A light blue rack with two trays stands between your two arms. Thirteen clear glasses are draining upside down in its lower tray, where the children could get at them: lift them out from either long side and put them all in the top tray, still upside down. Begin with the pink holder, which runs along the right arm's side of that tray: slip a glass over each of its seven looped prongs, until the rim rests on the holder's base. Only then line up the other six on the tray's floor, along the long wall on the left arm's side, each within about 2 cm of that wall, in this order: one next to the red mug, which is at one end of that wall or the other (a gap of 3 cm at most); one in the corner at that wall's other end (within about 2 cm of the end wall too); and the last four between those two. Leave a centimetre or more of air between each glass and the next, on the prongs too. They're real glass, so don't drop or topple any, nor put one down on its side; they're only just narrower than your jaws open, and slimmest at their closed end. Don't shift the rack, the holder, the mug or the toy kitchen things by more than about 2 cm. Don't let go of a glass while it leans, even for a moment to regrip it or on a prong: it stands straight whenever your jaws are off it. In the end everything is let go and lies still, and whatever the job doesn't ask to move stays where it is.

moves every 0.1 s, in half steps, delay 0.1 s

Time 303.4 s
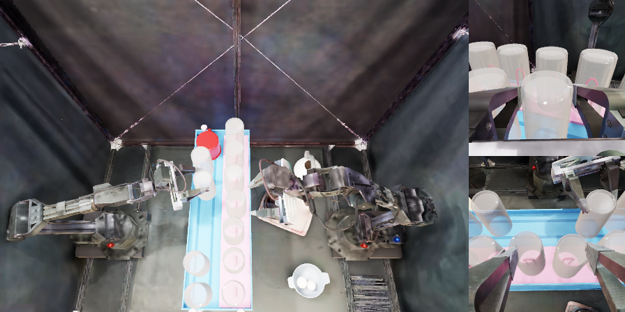C564 R509673305418558500498498600062 L478709336595513527473501596054

hold
L500502500500500500514
L500502500500500500510
L500502500500500500508
hold
L501480504
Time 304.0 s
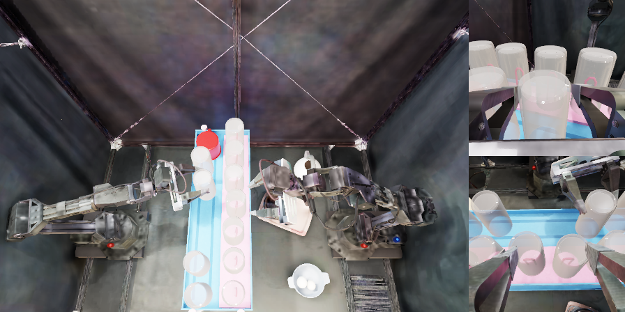C564 R509673305418558500498498600062 L478710335595513527473501596062

L500460503
L493442500
L486436498
L458450492
L433468485501500494500
